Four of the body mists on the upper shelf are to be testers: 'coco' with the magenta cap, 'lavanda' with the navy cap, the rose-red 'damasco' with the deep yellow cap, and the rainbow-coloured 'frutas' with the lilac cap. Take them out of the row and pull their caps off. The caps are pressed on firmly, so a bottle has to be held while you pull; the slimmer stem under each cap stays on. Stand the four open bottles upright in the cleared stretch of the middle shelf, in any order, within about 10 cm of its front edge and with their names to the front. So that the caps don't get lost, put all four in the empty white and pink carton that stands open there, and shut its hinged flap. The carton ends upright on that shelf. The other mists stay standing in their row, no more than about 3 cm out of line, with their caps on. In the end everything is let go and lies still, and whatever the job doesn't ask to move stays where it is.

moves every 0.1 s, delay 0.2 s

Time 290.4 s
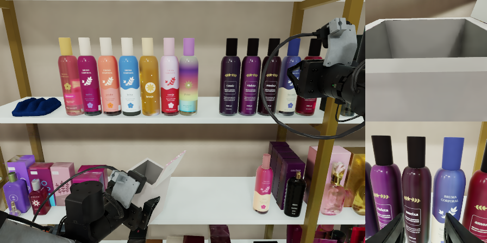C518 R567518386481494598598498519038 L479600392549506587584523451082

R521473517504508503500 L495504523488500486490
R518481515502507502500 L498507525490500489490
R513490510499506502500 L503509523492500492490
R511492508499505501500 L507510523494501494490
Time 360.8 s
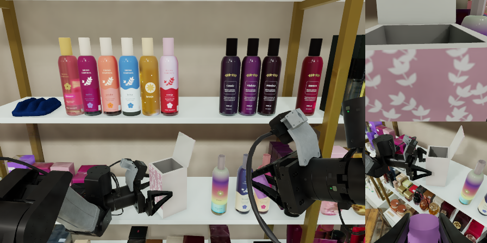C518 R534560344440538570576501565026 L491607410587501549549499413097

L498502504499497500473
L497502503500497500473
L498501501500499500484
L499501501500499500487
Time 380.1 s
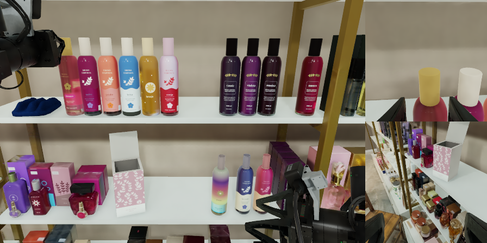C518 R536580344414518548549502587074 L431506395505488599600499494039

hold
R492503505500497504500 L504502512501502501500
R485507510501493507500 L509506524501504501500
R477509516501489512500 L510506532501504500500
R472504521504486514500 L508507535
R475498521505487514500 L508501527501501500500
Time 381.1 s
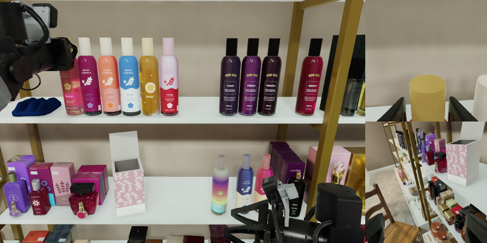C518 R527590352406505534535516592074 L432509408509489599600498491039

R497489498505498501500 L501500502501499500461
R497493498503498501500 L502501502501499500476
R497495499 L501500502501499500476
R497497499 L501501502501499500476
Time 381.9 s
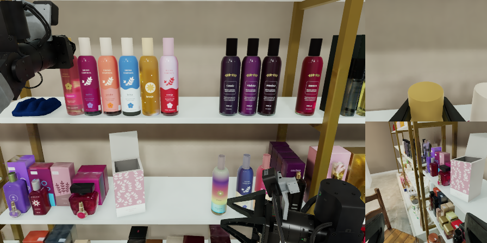C518 R525585352405499532531508595074 L433508408508487599600498492025

L498486491499501501490
L498482483
L498482466
L499482452503501501490
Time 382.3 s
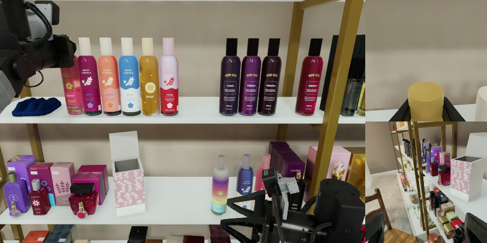C518 R525585352405499532531508595074 L433508409507490599600498492025

L500483449504501501490
L506485444504501501490
L511488447504500501490
L512489453505500501490
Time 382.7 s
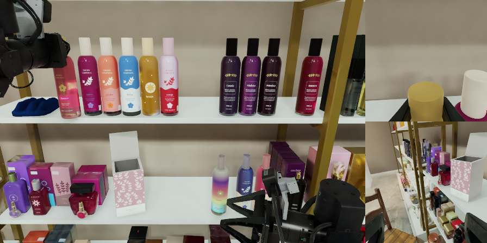C518 R525585352405499531531508595074 L432508400507492599600498493025

L520497461504498501490
L526500469505496501490
L531501473506495502490
L517489477509494502490
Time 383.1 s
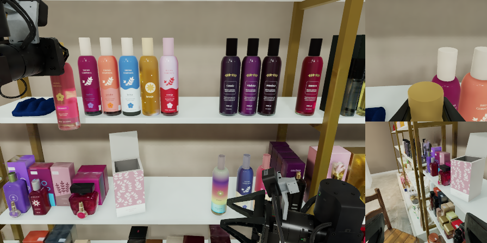C518 R525585352405499531531508595074 L438512389508495600600497492025

L512483477511491502490
L512481474513490501490
L519485471513490501490
L512481475512492500490
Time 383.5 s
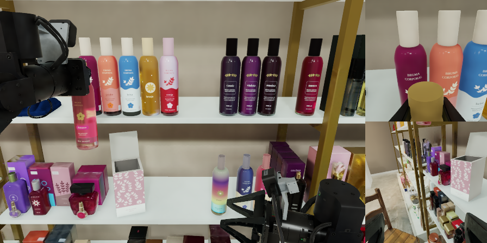C518 R525585352405499531531509595074 L450522386507501600600499493025

L508480477512490499490
L508482478512489498490
L516489475511489498490
L510484478511492497490
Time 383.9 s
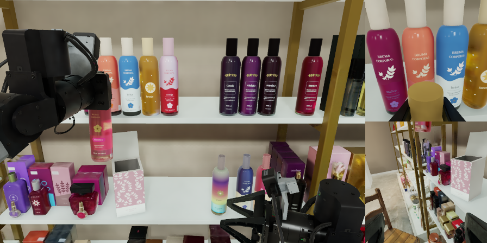C518 R525585352405499531531509595074 L460527382503500600600502497025

L506484481511490496490
L505485481511489496490
L514490478510489496490
L509487481509492495490
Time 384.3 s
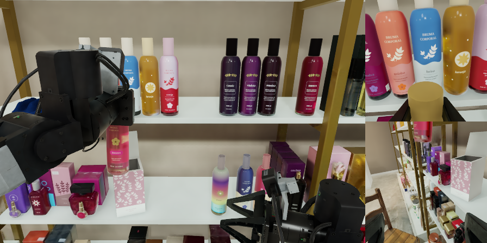C518 R525585352405499531531509595074 L470532378499499600600505501025

L506488484509491495490
L508492486508490495490
L517500486506490496490
L515499490505493496490
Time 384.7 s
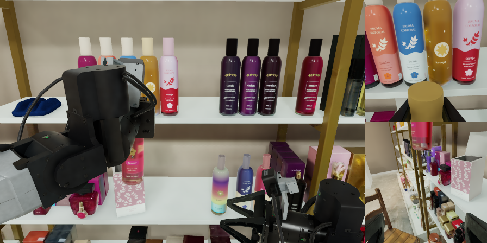C518 R525585352405499531531509595074 L478536373495496600600505505025

L514501491504492496490
L514502490505491496490
L520505487504491495490
L516503490504493496490
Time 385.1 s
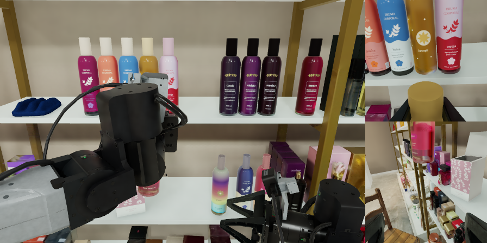C518 R525585352405499531531509595074 L487541370490495599599505510025

L515504491503493496490
L515504490503492496490
L521507489503492496490
L517505491502494497490
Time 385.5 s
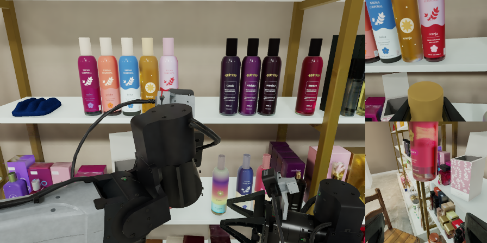C518 R525585352405499531531509595074 L496546367485494599599505515025

L515505492502495497490
L510502493502494497490
L511501493502495497490
L512502494501496498490
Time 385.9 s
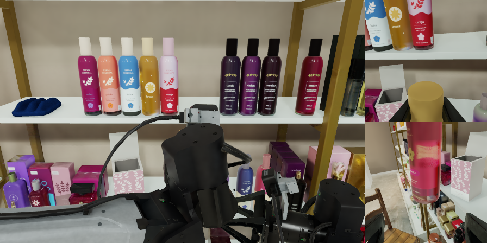C518 R525585352405499531531509595074 L504552364480494598598505520025

L509499496501498498490
L505495497501498497490
L504492498502498497490
L506492498502499498490
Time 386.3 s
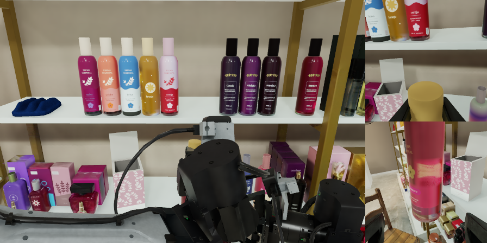C518 R525585352405499531531509595074 L509556362476494597597505524025

L508492498
L507491498
L507490498502500498490
L505489499
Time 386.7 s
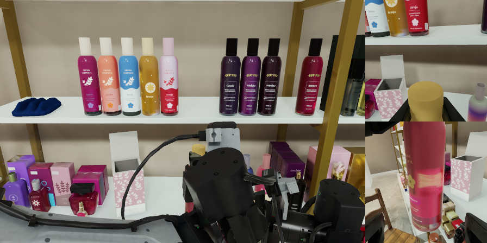C518 R525585352405499531531509595074 L511558361474494596596504526025

L504488500
L502486501
L501484501
L502485502
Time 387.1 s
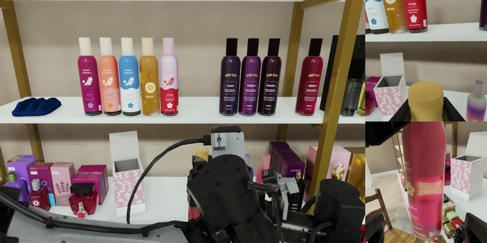C518 R525585352405499531531509595074 L512560361473495596596504528025

L502485502
L502488502
L502493502
L503496501
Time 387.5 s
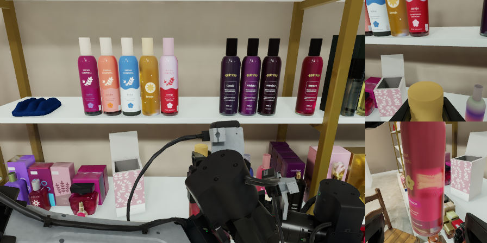C518 R525585352405499531531509595074 L512557361472494596596501528025

L503497501
L503498501
L502499501
hold
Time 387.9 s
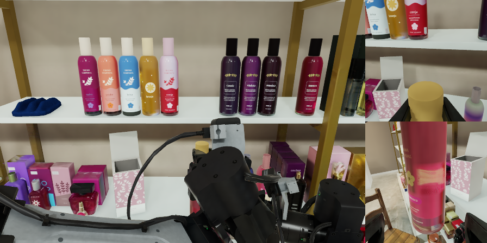C518 R525585352405499531531509595074 L512556361473494596596502527025

hold
hold
hold
hold
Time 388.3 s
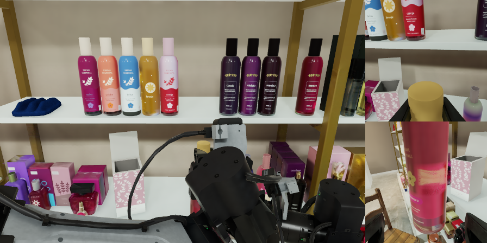C518 R525585352405499531531509595074 L513556361474493596597503526025

R491500504501499500500
R481499507501498501500
R472498512
R470497516502500502500
R473495517503502503500
R477494518503503503500
